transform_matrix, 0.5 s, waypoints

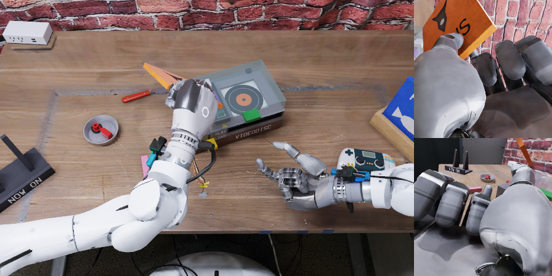R 436 -122 180, 45 80 39, 39 -57 72, 43, tips -63 -138 235, -60 -190 236, -28 -145 134, -8 -148 133, 10 -153 129. L 543 69 269, 78 51 -36, 59 -42 69, 8, tips -62 157 215, -63 174 216, -32 146 134, -10 144 129, 6 152 117. Camera 40 13 880, 53 1 -85, 1 -100 0
right matrix: -0.801 0.391 0.453 0.436 0.176 -0.569 0.803 -0.122 0.572 0.723 0.387 0.180; gripper: 0.043; thumb: -0.063 -0.138 0.235; index: -0.060 -0.190 0.236; middle: -0.028 -0.145 0.134; ring: -0.008 -0.148 0.133; little: 0.010 -0.153 0.129
left matrix: -0.204 0.586 0.784 0.543 0.751 -0.419 0.510 0.069 0.627 0.693 -0.355 0.269; gripper: 0.008; thumb: -0.062 0.157 0.215; index: -0.063 0.174 0.216; middle: -0.032 0.146 0.134; ring: -0.010 0.144 0.129; little: 0.006 0.152 0.117

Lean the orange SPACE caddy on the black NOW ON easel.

right matrix: -0.808 0.382 0.449 0.425 0.240 -0.482 0.843 -0.156 0.538 0.789 0.297 0.178; gripper: 0.045; middle: -0.028 -0.144 0.134; ring: -0.008 -0.148 0.132
left matrix: -0.340 0.825 0.451 0.593 0.852 0.068 0.518 0.155 0.397 0.561 -0.726 0.269; gripper: 0.000
